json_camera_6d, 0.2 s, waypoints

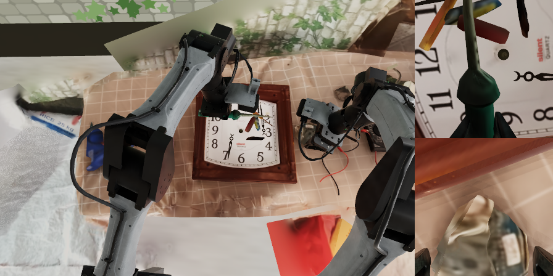R 294 -13 748, -32 25 91, 37 -86 36, 81. L 46 -66 708, 29 43 86, -16 90 -40, 17. Camera 702, 0 -39 -92
{"right": {"position": [0.294, -0.013, 0.748], "rotation": [-0.871, -0.455, -0.185, 0.370, -0.855, 0.363], "gripper": 0.081}, "left": {"position": [0.046, -0.066, 0.708], "rotation": [0.945, 0.019, -0.327, -0.157, 0.903, -0.401], "gripper": 0.017}}

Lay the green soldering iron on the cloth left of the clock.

{"right": {"position": [0.291, -0.025, 0.722], "rotation": [-0.861, -0.480, -0.165, 0.400, -0.842, 0.362], "gripper": 0.081}, "left": {"position": [0.019, -0.078, 0.688], "rotation": [0.964, -0.167, -0.205, 0.078, 0.920, -0.383], "gripper": 0.000}}
